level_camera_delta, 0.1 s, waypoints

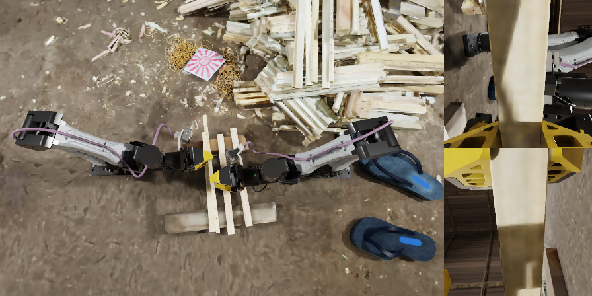R -18 819 134, -99 5 -12, 5 100 1, 94. L -39 820 209, 99 9 12, 9 -100 1, 24. Camera 1031, 0 96 28, 100 0 0

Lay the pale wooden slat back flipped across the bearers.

R490485499500500503500 L501482500500500492489
